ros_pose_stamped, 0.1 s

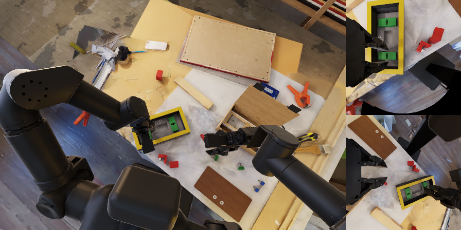R 318 -152 140, -15 33 -93, 90 44 1, 36. L 289 144 52, 0 1 -100, -64 77 1, 43. Camera 158 -38 957, 27 9 -96, 36 -93 1
right_pose: {position: {x: 0.3180, y: -0.1525, z: 0.1403}, orientation: {x: -0.519, y: -0.834, z: -0.101, w: 0.155}}
right_gripper: {position: 0.0355}
left_pose: {position: {x: 0.2889, y: 0.1437, z: 0.0518}, orientation: {x: -0.339, y: 0.941, z: 0.007, w: 0.001}}
left_gripper: {position: 0.0434}

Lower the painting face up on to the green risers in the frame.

right_pose: {position: {x: 0.3180, y: -0.1525, z: 0.1402}, orientation: {x: -0.519, y: -0.834, z: -0.101, w: 0.154}}
right_gripper: {position: 0.0356}
left_pose: {position: {x: 0.2897, y: 0.1434, z: 0.0835}, orientation: {x: -0.340, y: 0.940, z: 0.005, w: 0.002}}
left_gripper: {position: 0.0436}
